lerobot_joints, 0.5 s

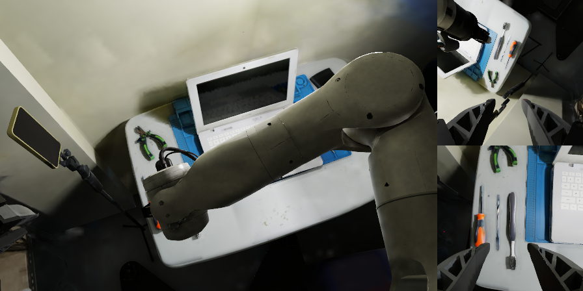R joints 0 -74 -22 -112 153 -6 -71, 329 37 139, 31 4 -95, 12 -99 0, 50. L joints -36 16 14 -133 -11 -28 -83, 300 268 352, 32 -33 -89, -46 77 -45, 34. Camera 116 6 860, 40 -12 -91, -28 -96 0
{"right_j1.pos": 0.2, "right_j2.pos": -74.1, "right_j3.pos": -22.4, "right_j4.pos": -111.6, "right_j5.pos": 153.4, "right_j6.pos": -6.3, "right_j7.pos": -71.3, "right_grip.pos": 60, "left_j1.pos": -36.0, "left_j2.pos": 16.3, "left_j3.pos": 13.7, "left_j4.pos": -133.0, "left_j5.pos": -11.0, "left_j6.pos": -27.7, "left_j7.pos": -83.4, "left_grip.pos": 41}

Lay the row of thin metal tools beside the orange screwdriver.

{"done": true}
